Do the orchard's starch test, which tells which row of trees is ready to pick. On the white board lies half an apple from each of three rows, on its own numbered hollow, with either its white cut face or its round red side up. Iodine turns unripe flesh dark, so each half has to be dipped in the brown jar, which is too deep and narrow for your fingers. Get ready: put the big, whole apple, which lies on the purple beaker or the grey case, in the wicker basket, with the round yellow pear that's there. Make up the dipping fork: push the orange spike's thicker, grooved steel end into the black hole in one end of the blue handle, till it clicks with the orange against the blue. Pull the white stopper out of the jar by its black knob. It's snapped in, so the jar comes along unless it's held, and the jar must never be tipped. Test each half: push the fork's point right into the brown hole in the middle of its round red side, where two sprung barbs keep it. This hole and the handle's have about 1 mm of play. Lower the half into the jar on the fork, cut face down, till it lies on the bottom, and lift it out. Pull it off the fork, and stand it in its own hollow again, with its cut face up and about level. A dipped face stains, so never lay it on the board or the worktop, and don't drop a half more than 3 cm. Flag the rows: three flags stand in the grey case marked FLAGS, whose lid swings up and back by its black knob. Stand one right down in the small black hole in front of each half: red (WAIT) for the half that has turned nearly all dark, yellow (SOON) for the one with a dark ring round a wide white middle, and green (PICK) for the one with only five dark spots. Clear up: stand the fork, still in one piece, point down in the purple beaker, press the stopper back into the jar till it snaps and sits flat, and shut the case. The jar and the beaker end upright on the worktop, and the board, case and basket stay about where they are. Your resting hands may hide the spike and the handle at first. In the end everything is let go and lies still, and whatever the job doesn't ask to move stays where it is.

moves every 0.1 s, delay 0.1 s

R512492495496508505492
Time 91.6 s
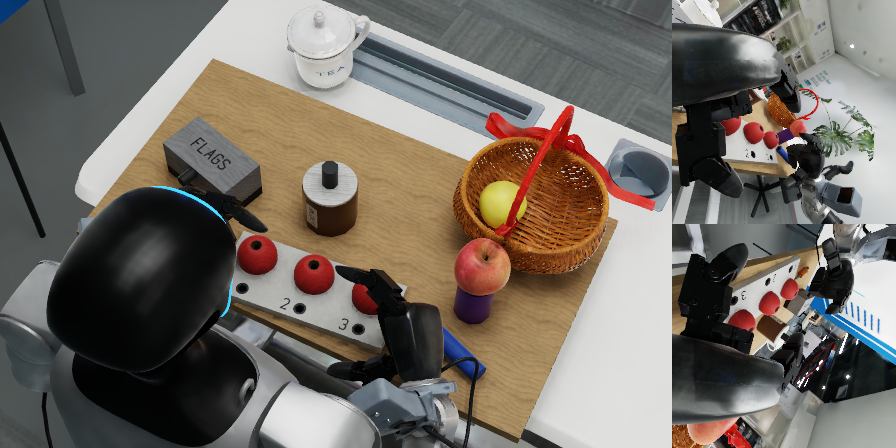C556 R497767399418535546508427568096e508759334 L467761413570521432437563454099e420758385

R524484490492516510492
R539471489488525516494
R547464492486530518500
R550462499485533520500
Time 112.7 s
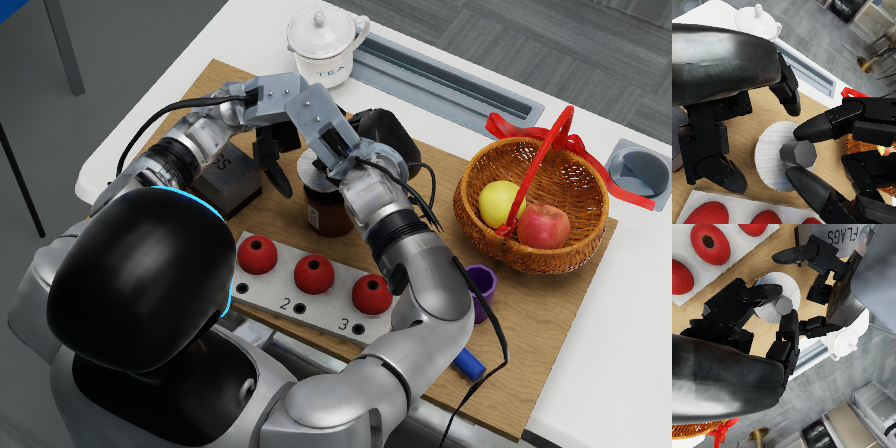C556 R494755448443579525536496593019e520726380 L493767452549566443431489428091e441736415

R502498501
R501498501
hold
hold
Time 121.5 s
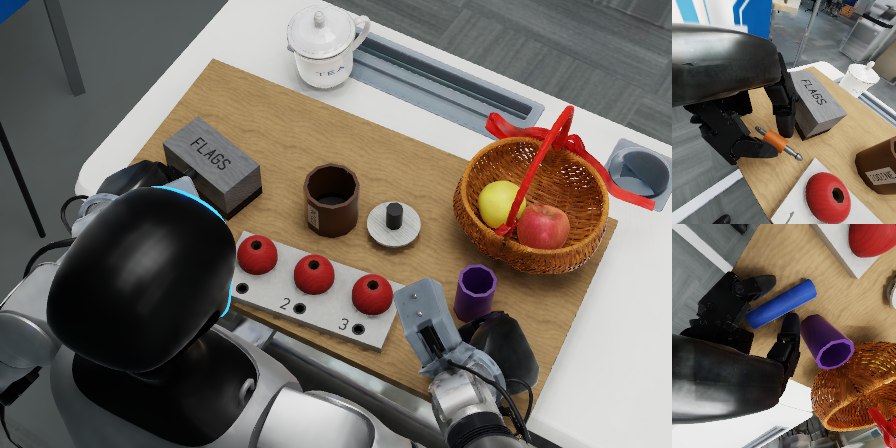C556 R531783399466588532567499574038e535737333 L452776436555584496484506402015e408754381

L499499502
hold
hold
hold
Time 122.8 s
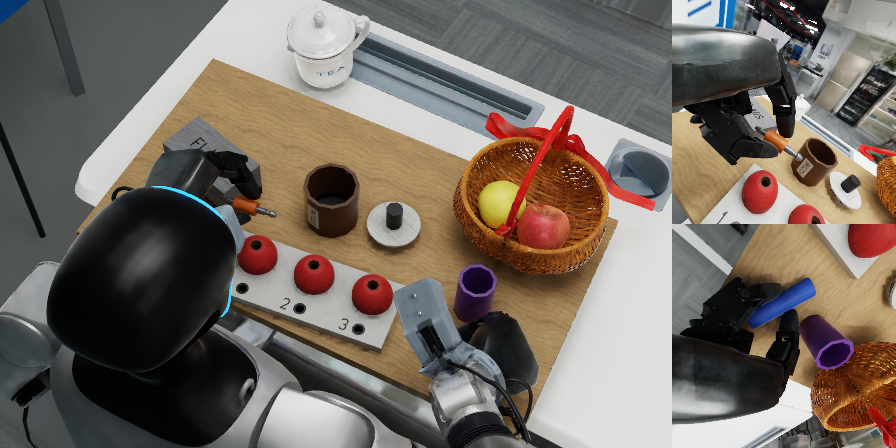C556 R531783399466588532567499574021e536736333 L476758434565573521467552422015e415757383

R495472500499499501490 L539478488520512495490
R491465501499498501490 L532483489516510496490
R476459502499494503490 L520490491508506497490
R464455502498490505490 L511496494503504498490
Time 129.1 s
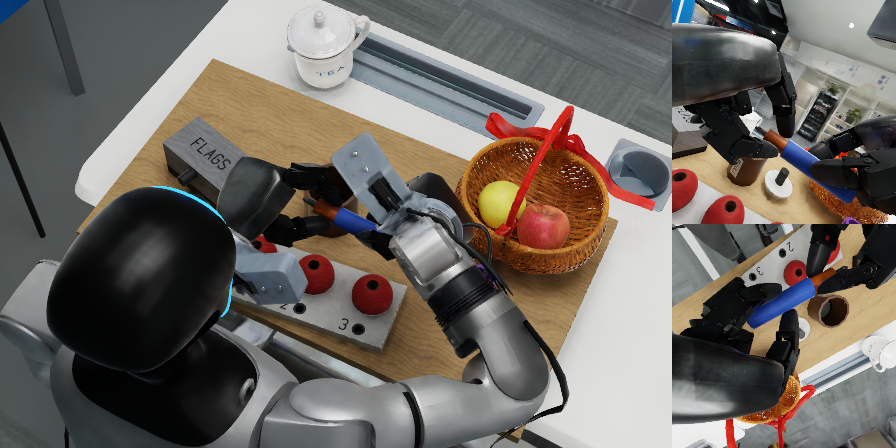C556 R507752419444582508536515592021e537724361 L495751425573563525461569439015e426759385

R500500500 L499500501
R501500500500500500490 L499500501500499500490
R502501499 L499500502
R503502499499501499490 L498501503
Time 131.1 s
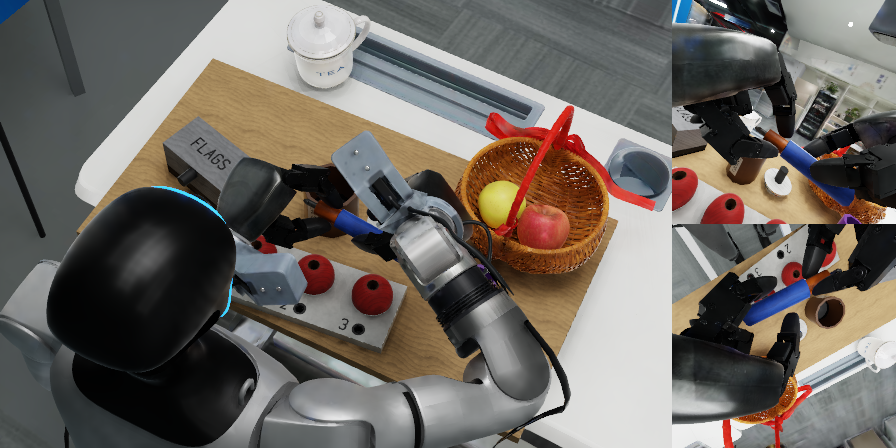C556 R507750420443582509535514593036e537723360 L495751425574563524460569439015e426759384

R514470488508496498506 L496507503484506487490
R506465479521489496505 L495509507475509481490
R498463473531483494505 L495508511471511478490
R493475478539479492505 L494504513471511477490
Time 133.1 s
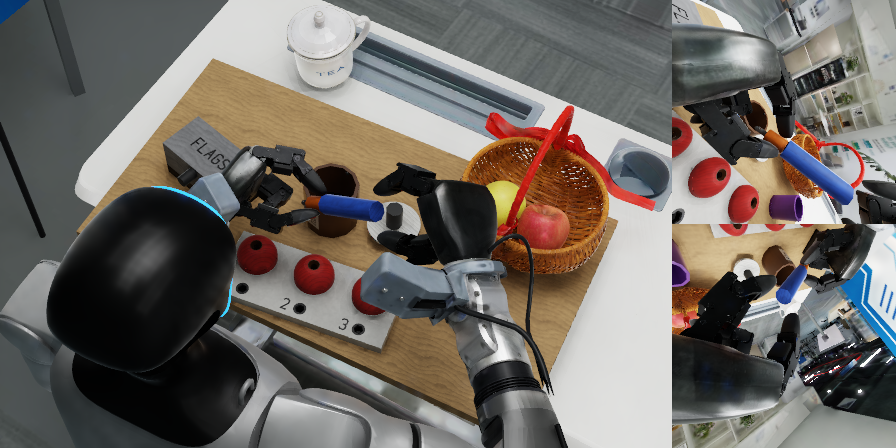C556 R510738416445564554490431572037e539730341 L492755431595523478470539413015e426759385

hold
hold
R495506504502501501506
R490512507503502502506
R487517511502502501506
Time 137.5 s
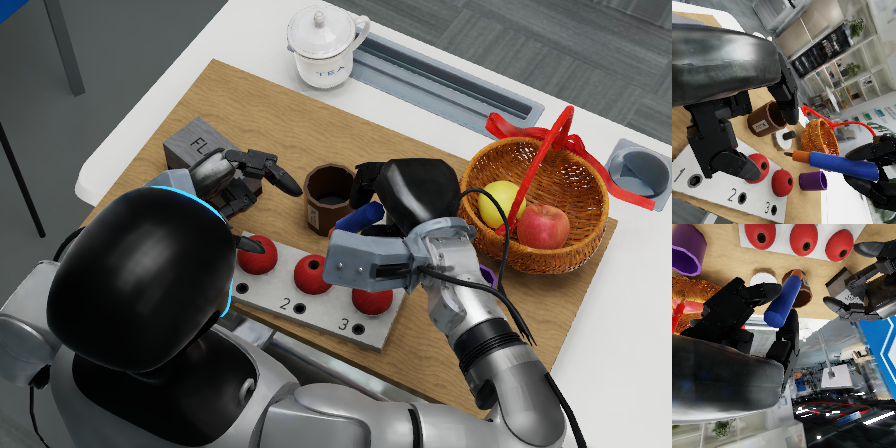C556 R506746420471591531461460583021e539726350 L481758427585537461449533421066e415756386

R512506492479497472490 L497503499499500501505
R511505494483498477490 L497503499499500501505
R509504496487498482490 L497503499499500501505
R507504498492500490490 L498502500500500501505
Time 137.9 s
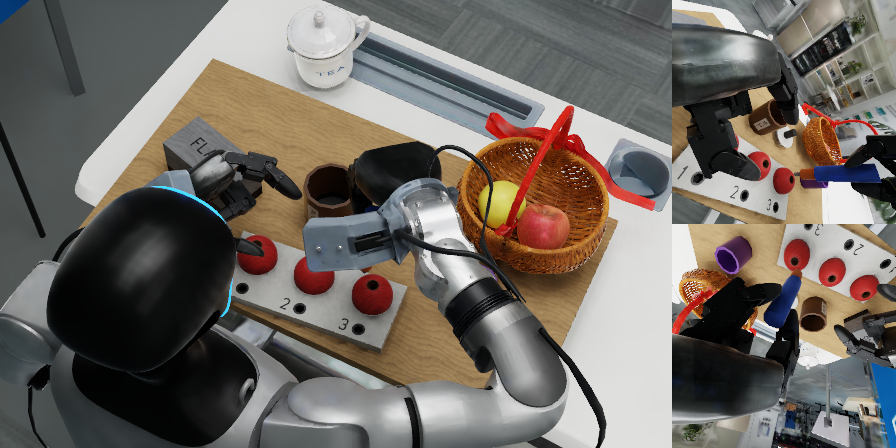C556 R507747417501600508448493585021e539719356 L480759427584537461448532421066e415756386

R507502501497502495490
R506500502
R505498503
R504498503
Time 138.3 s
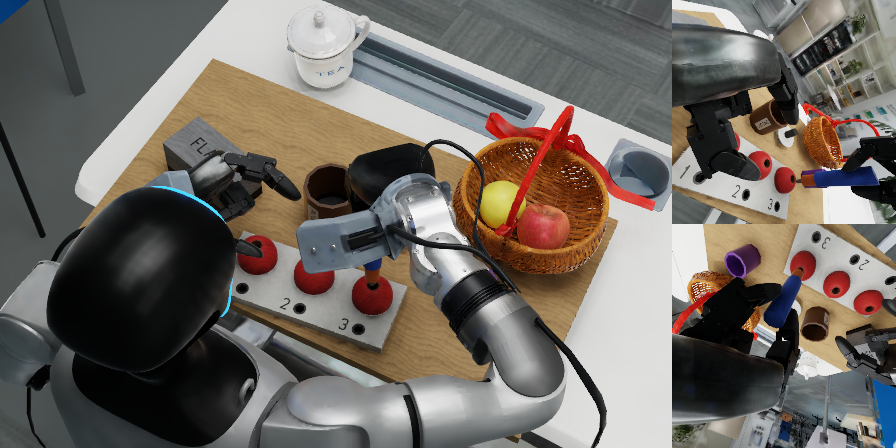C556 R508748416507600503446501584021e539717358 L480759427584538460448532421067e415756386

R505498503
R504498503
R502498502
R501498501
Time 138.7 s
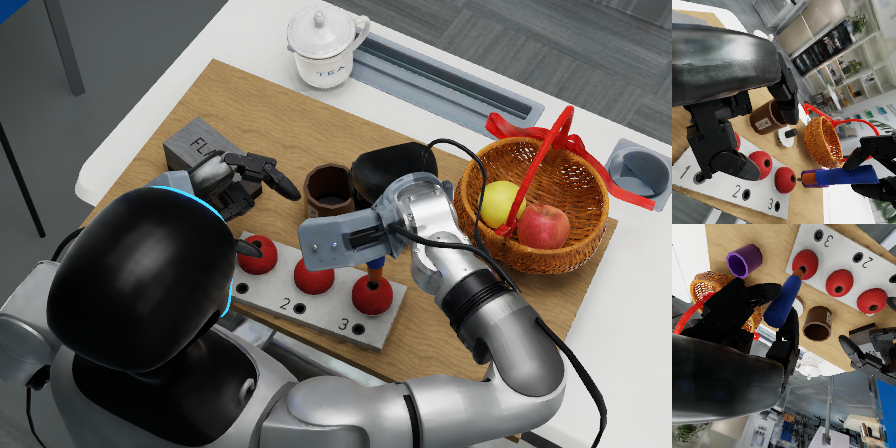C556 R509748416507600503448501585021e539717358 L480759427584538460448532421067e415756386

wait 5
R500503500
R500506501500500501490
R501507501
R500509500
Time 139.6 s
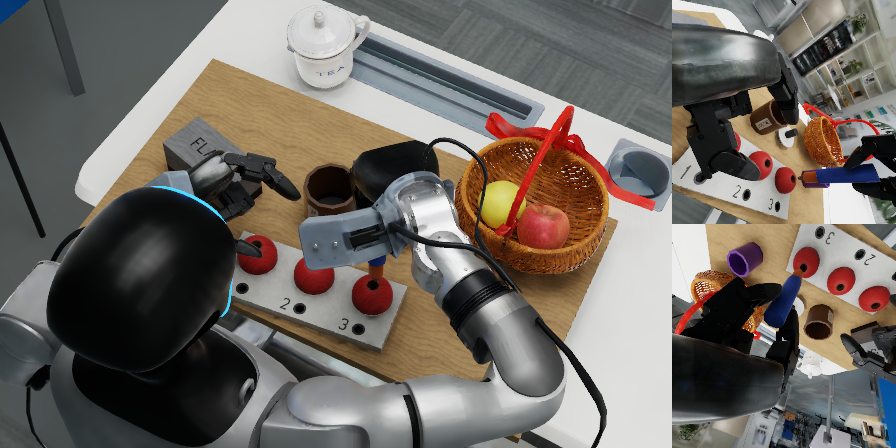C556 R509748417507600504448500586021e539717358 L480759427584538460448532421067e415756386

R499510499
R499509499
R499510499
R499511499
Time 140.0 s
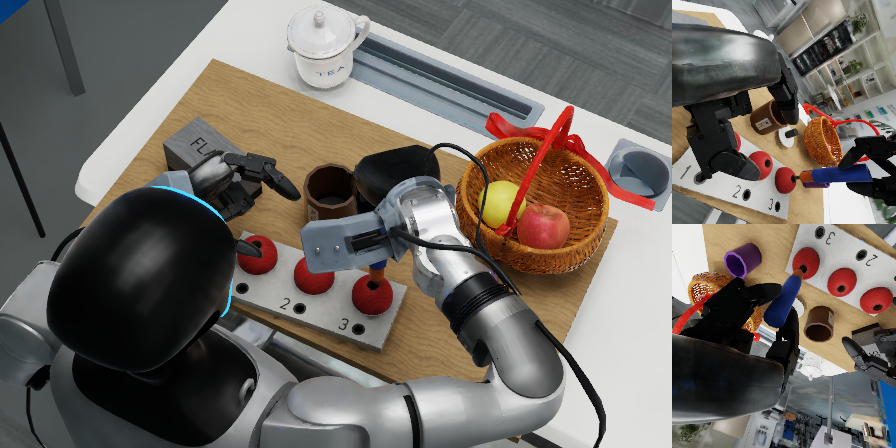C556 R510750417507600504448500586021e539719358 L480759427584538460448532421067e415756386

R498510499
R498509499
R499510499
R499510499
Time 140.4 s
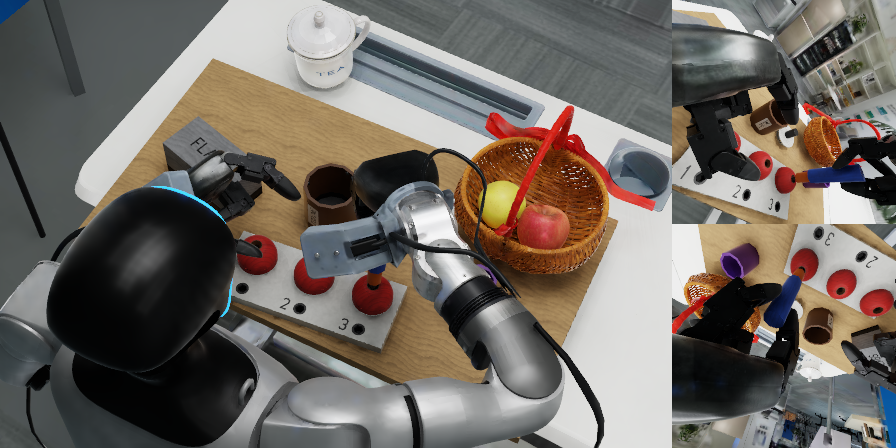C556 R509752417507600504448500586021e539720358 L480759427584538460448532421067e415756386

R499511498
R499511498
R499510498
R499510499
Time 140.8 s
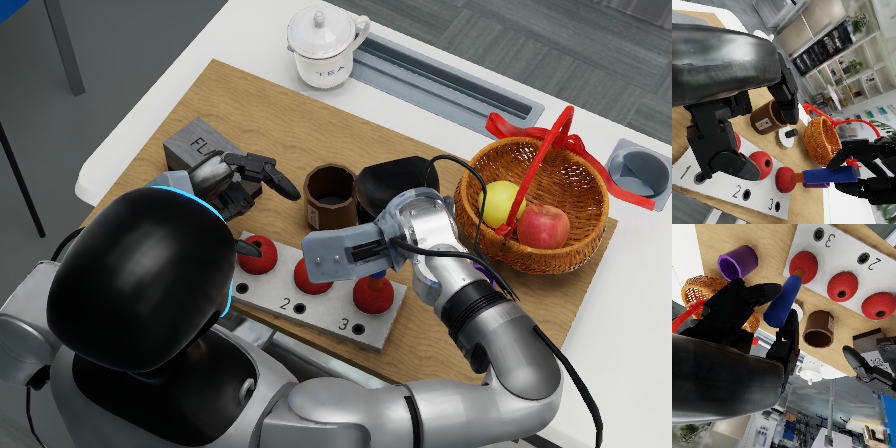C556 R509754417507600505448500586021e539721357 L480759427584538460448532421067e415756386

R499512498
R499512498
R500500500500500500490
R500500500
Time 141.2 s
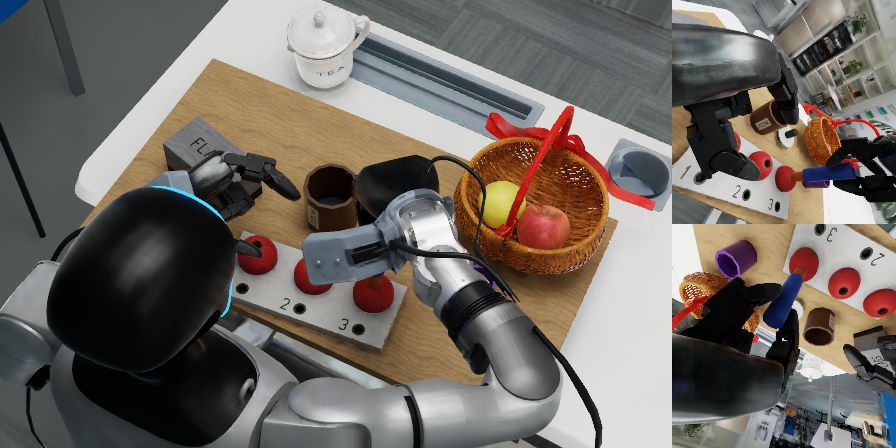C556 R510755418507599507448498586021e539721357 L480759427584538460448532421067e415756386

hold
hold
hold
R499494499 L493499506501494503500
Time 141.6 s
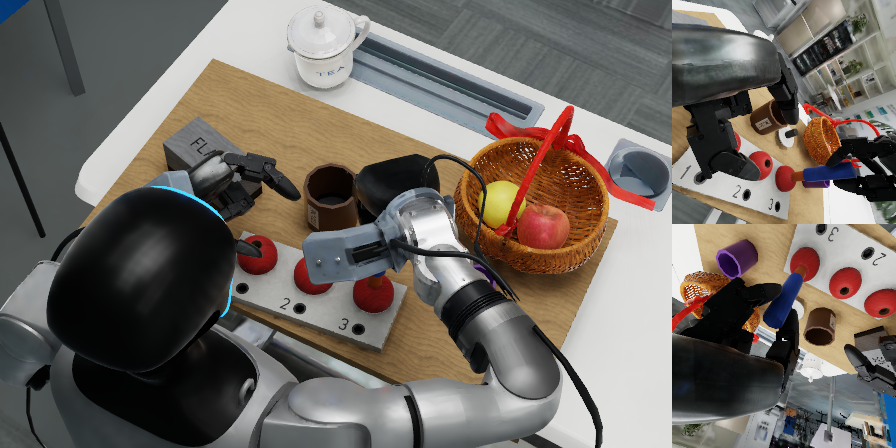C556 R510755418508599507448498586021e539721358 L480759427584538460448532421067e414756386

R499486499 L486497513502488506500
R497476503 L483496516503486507500
R495470506501500500490 L484495516503486506500
R488466519 L490497511502491504500
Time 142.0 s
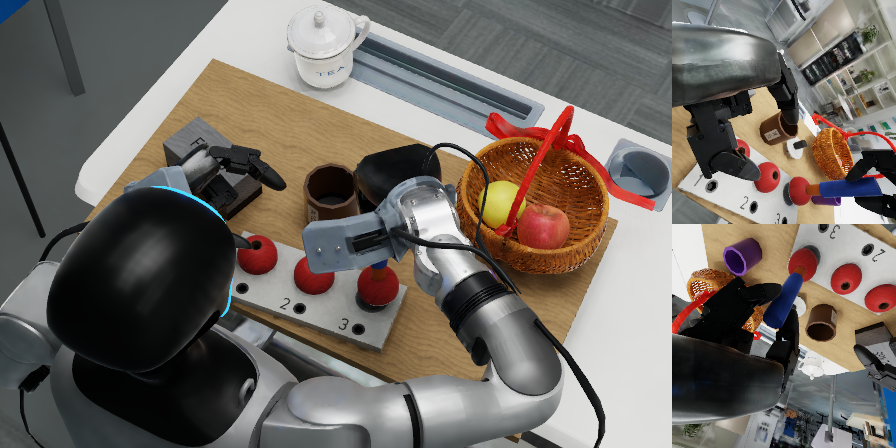C556 R510749419508599506448499586021e538718359 L475759431585544471456530415067e413755385

R482466530 L495498505501495502500
R479470542500502500490 L499499502
R482475547500504500490
R484488548500505499490
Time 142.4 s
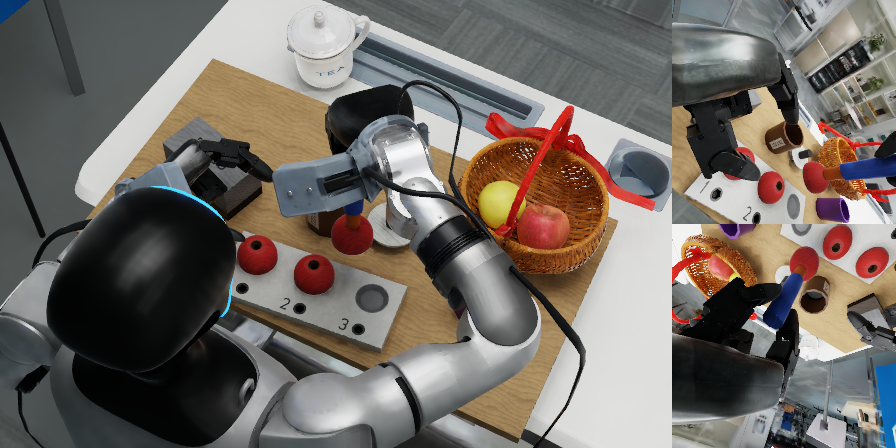C556 R502737430508599508447497585021e532713371 L474759433586546476460530413067e412755384

R487499547500504499490
R493511537500504498490
R498516529501504498490
R502511516501503498490
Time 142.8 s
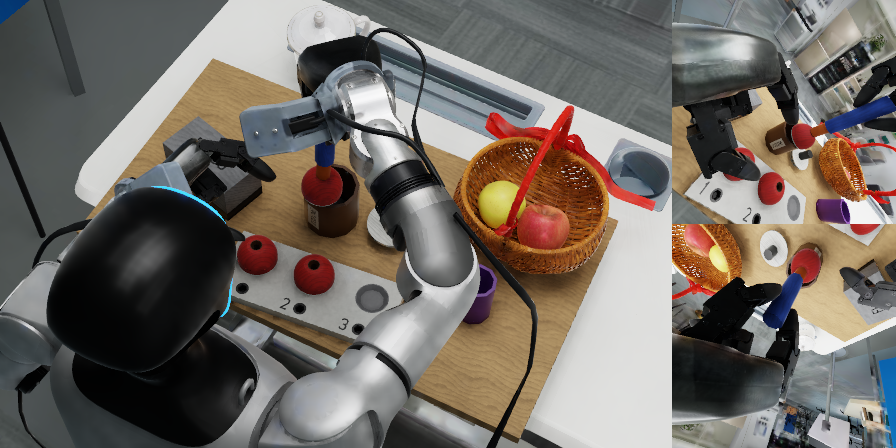C556 R495737445508599507449498586021e520711383 L473758433586546477460530413067e412755384

R503503507
R503499502
R501499501
R501498501
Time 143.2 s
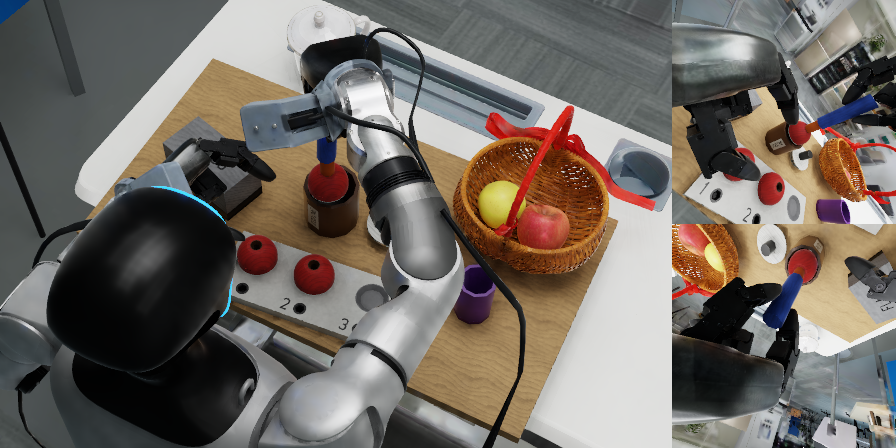C556 R495739448509599507451498587021e517712384 L473758433586546477460530413067e412755384

R501498501
hold
hold
hold
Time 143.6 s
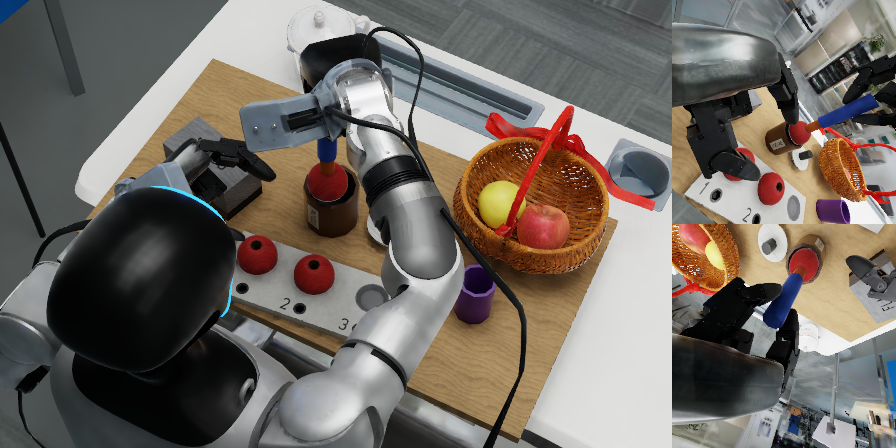C556 R495739448510599507451498587021e517712385 L473758433586546477461530413067e412755384

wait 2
R502502502
R503504504
R503504504
R501506502
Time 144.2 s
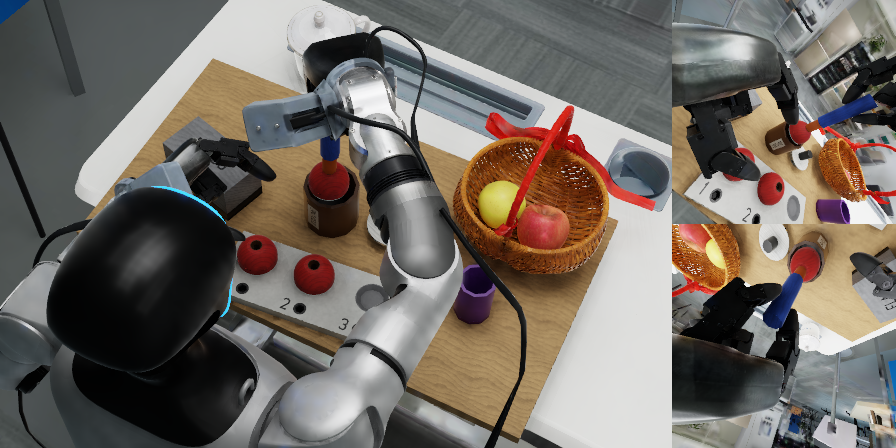C556 R496740449510599508451498587021e516712385 L474758433586546477461530413067e412755384

R499508501
R498508501
R499510500
R499511499
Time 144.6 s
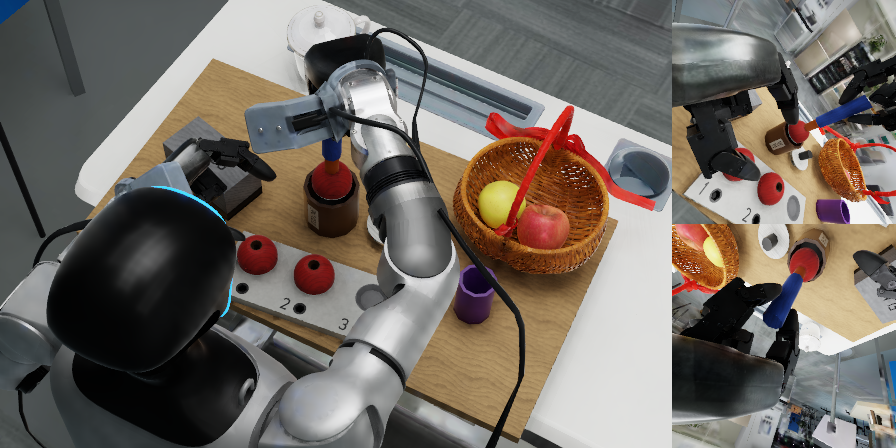C556 R497741450510599509451497587021e516713385 L474758433586546477461530413067e412755384

R499510499
R498510499
R498510499
R498510499
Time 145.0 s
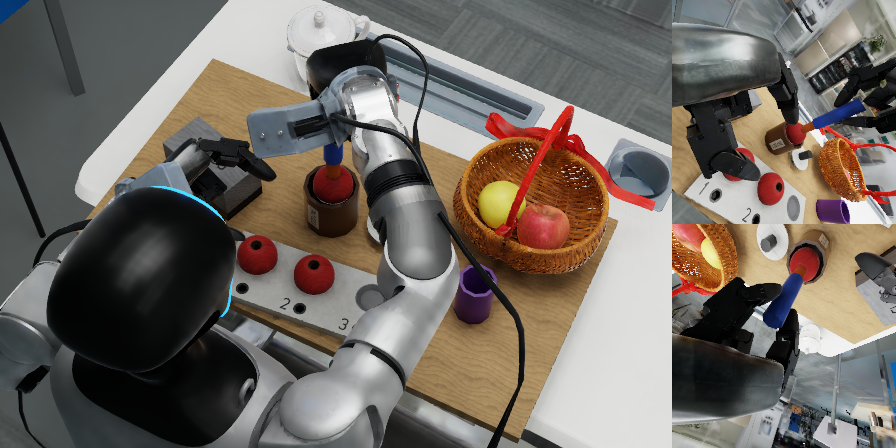C556 R497743450510599509451498587021e516714385 L474758433586546477461530413067e412755384

R497510499
R497511499
R498510499
R498510499
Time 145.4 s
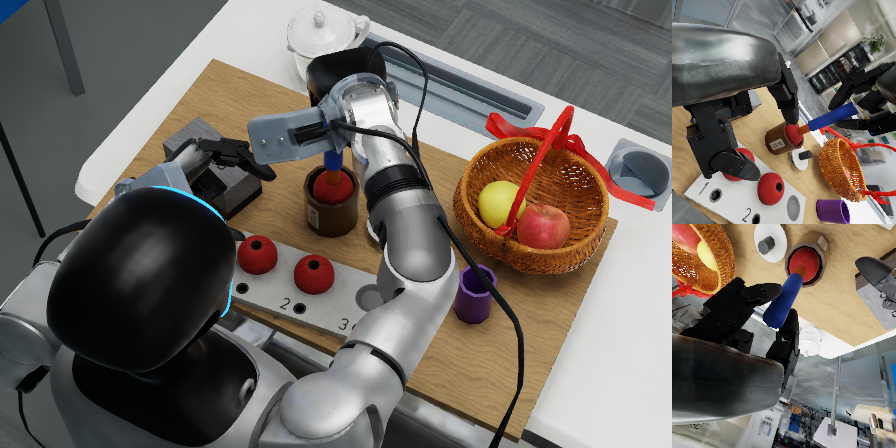C556 R497746449510599509451498587021e516715385 L474758433586546477461530413067e412755384

R498511499
R498510499
R498510499
R498511499
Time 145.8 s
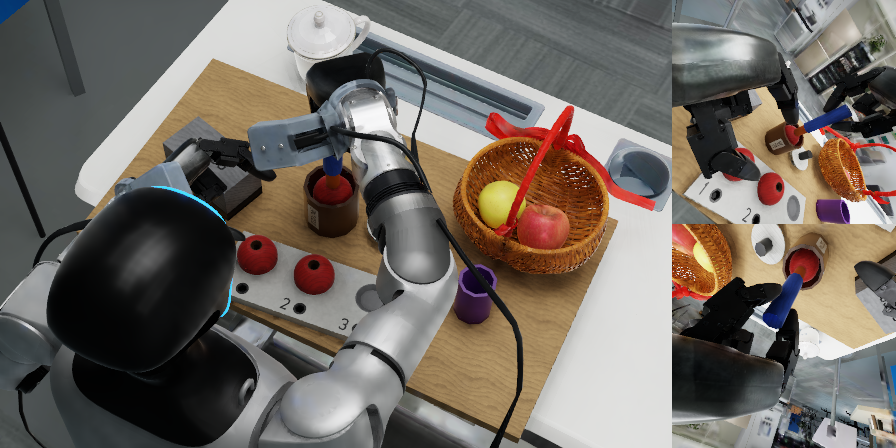C556 R497748450510599509451497587021e516717385 L474758433586546477461530413067e412755384

R497511499
R497510499
R498511499
R498510499
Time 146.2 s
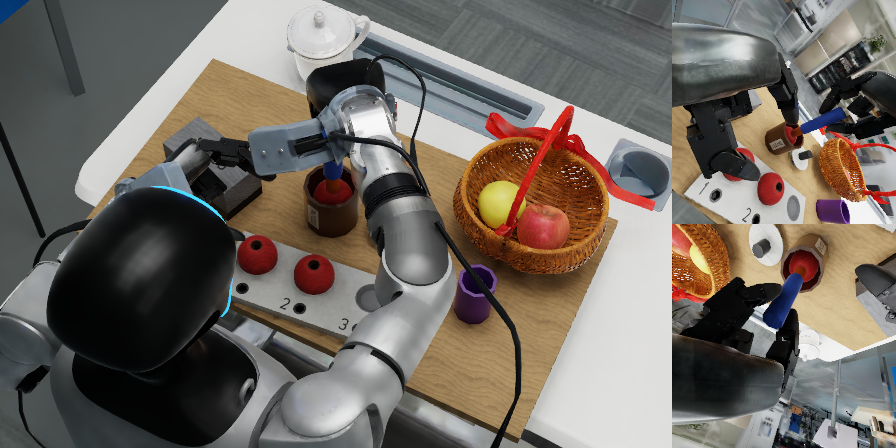C556 R497751450510599509451497587021e515718385 L474758433586546477461530413067e412755384

R498510499
R498511499
R497511499
R498511498
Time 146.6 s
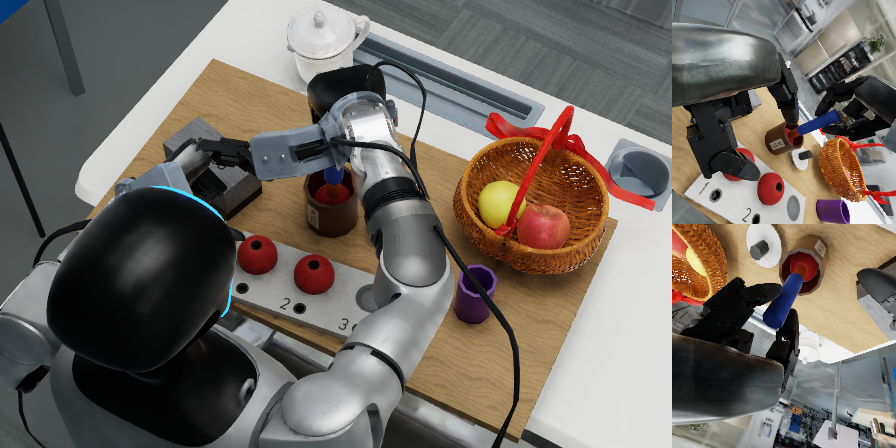C556 R497753450510599509452497587021e515719385 L474758433586546477461530413067e412755384

R498511498
R498510498
R498509497498499500490
R498510496497499500490
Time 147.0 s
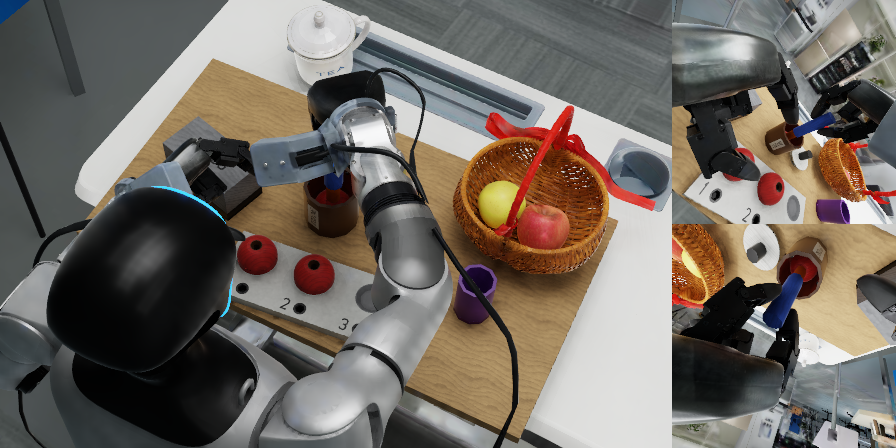C556 R497756449510599509452498587021e515720385 L474758433586546477461530413067e412755384

R498510496497499500490
R498511495497500500490
R498512495496500500490
R498513494496500500490
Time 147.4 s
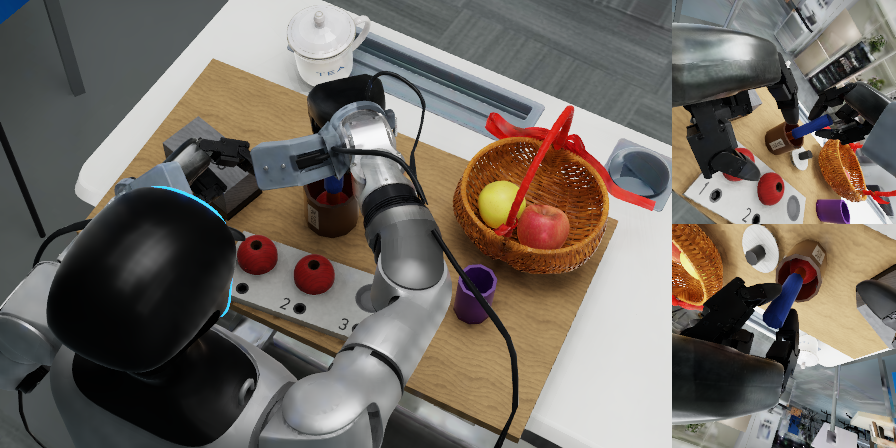C556 R497757449510599508451498587021e514720385 L474758433586546477461530413067e412755384

R500500500500500500490
R500500500
hold
hold
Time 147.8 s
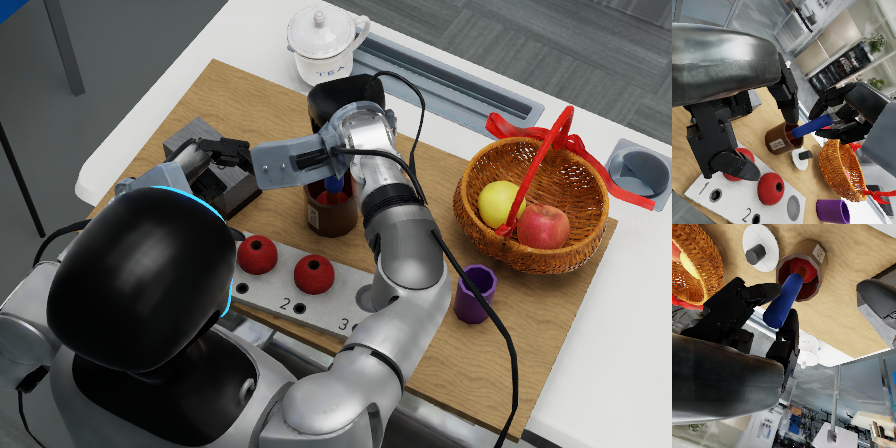C556 R497757449511599508451498587021e514720385 L474758433586546477461530413067e412755384

R500502499
R498494499
R497486500
R497473500
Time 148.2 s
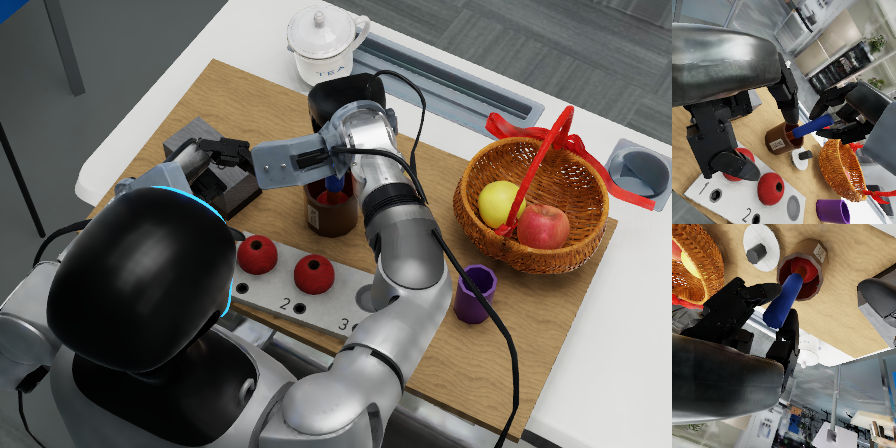C556 R497756449511599508451498587021e515720385 L474758433586546477461530413067e412755384

R497465500
R497464499
R497467499
R498469498499500503490
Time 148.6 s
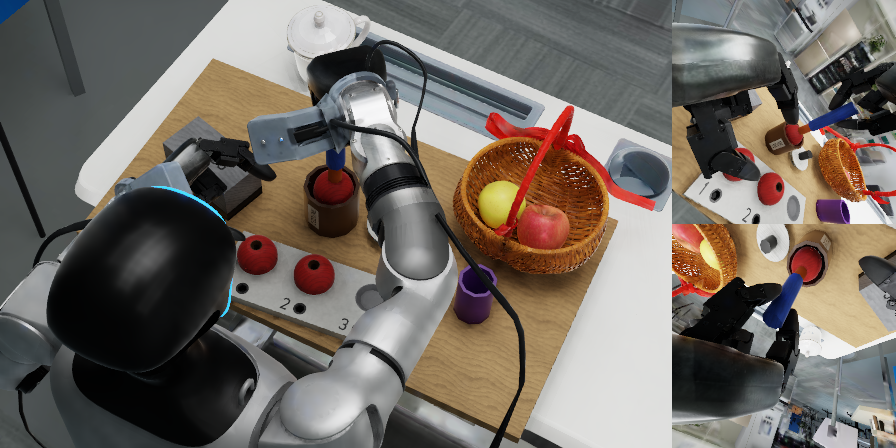C556 R497744450512599509451498587021e516714385 L474758433586546477461530413067e412755384

R500471498499501504490
R512477493500507516490
R522482488501512527490
R526483477503516537490
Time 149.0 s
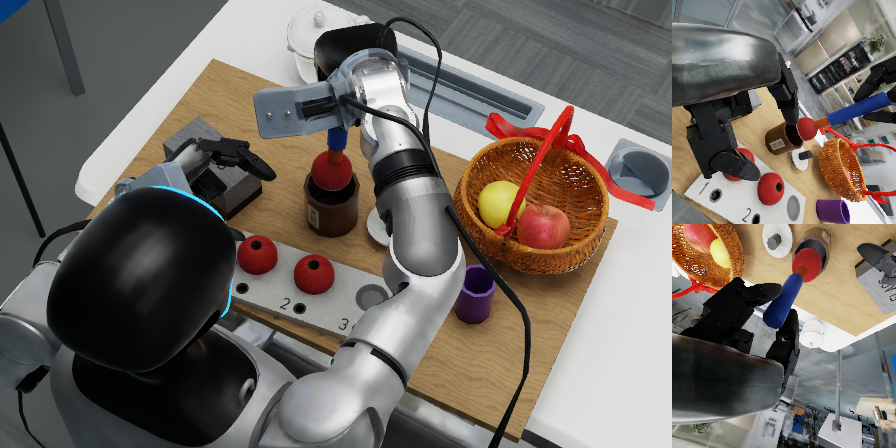C556 R501735448503600508457494590021e519711383 L474758433586546477461530413067e412755384

R519481471505516541490
R506478456505514539490
R494476446506512535490
R489479437506512534490 L504495499493503495500
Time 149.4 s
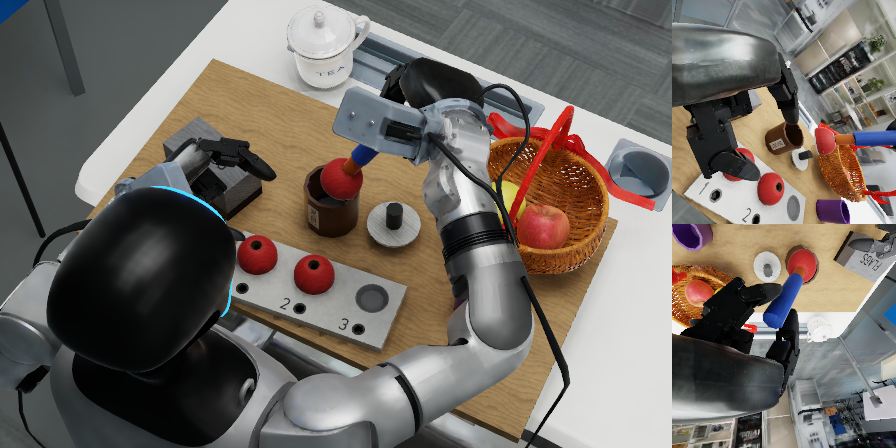C556 R511732436462591516487478597021e534718367 L474758433586546477461530413067e412755385

R488483435506512535490 L508490499487505490500
R494494444507514538490 L513484498478508483500
R498502454508515539490 L516482497472509480500
R506513474510516538490 L516482496471510479500
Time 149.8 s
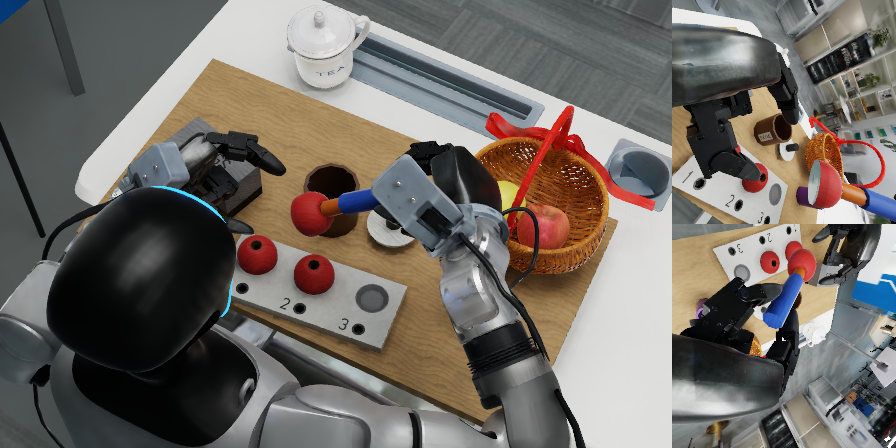C556 R511733415431566529518477596021e539728345 L477754432589530465458522412067e415756387

R512519490511517536490 L515483496472510481500
R515521503510515529490 L511487497477508484500
R516524506506512523490 L509489497481507487500
R509514504504506512490 L505495497489504493500
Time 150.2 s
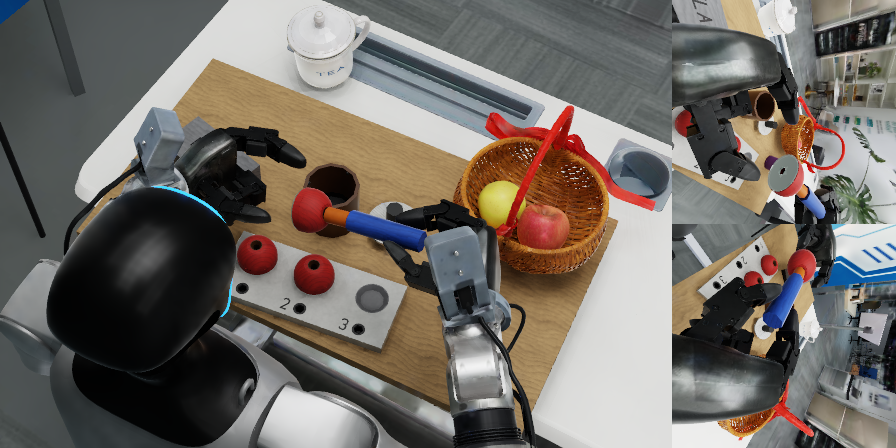C556 R514741411418529549546483587021e532741333 L482747431588497453453505412067e421757390

R502508500501502505490 L503498498495503497500
R498502498 L502499498
R497501497 L501499499
R497501497
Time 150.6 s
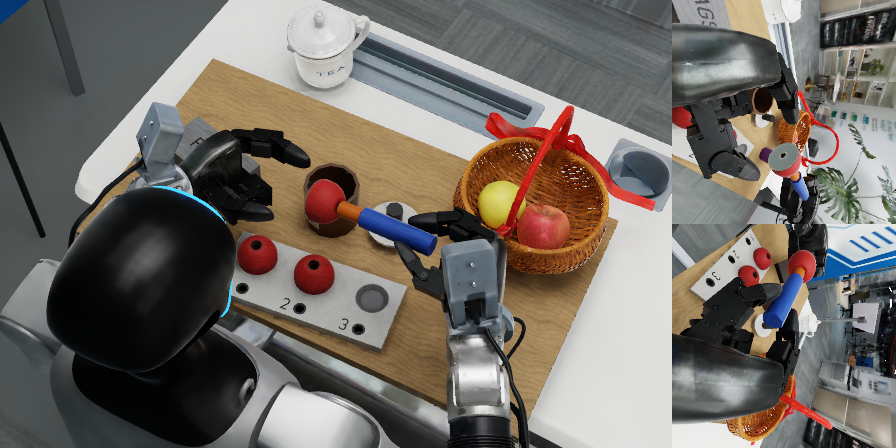C556 R517744412419523553551485585021e530744332 L483747431587491451451501413067e423757390

R497500497 L501499499
R497499498
R497499499
hold
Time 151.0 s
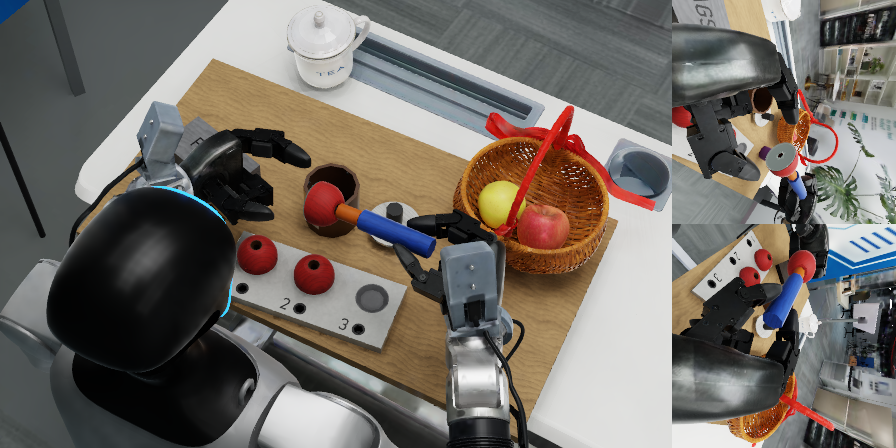C556 R516744412418523553551485585021e530745332 L483746431586490451450501413067e423757390

hold
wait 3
L508502495498502497500
L516503492497504494500
L521501489498504494500
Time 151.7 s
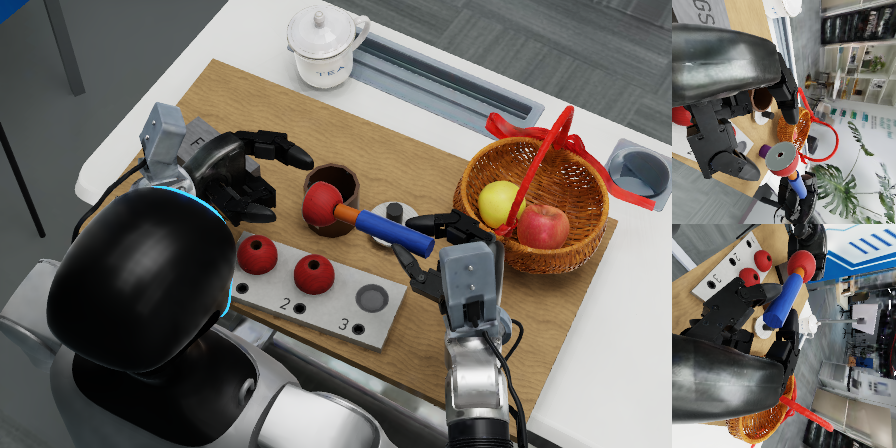C556 R516744412418522553551485585021e530745332 L485747430585488449449501414067e424757390

L522500487499503496500
L520499488
L517498489
L511497492
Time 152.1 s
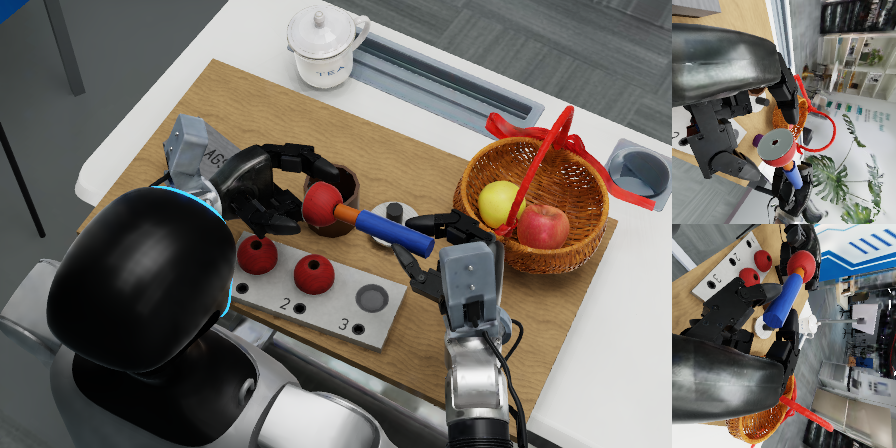C556 R516744412418522553551485585021e530745332 L492747426583482447446501416067e428758389

L506498496
L502499498
L502499499
L502499499
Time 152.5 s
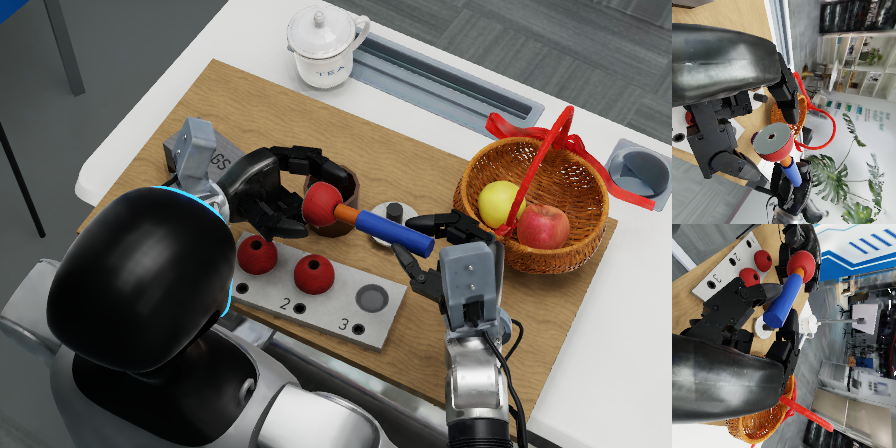C556 R516744412418522553551485585021e530745332 L494746425583482447446501416067e429758388

L502499499
hold
hold
hold
hold
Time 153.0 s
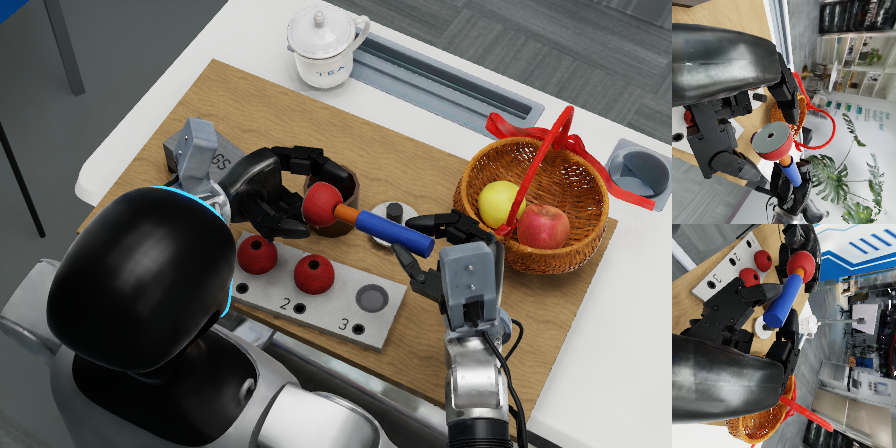C556 R516744412418522553551485585021e530745332 L494746425583483447446502416067e429758388

L500500499500500500464
L500500500500500500464
L500500500500500500473
L500501500500500500487
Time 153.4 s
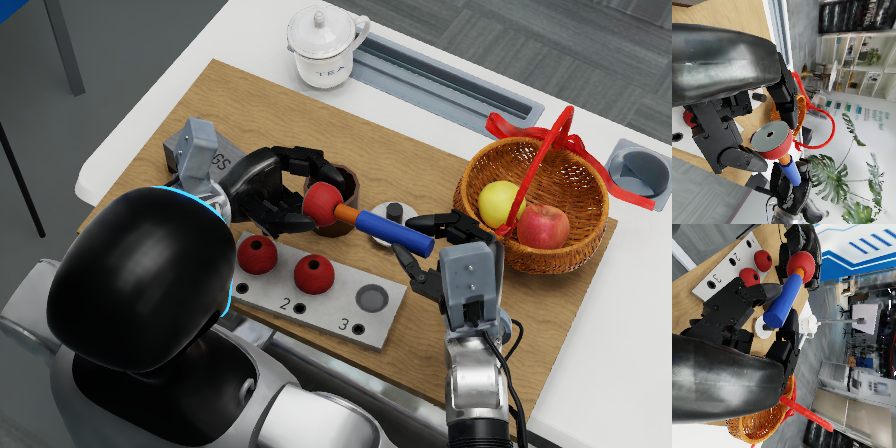C556 R516744412418522553551485585021e530744332 L494746425583483447446502416048e429758388

L500501500500500500487
L500500500500500500487
R506498496 L496501502
R511497492 L493502504
R518495490 L490503506
R521493489500500499490 L488503509
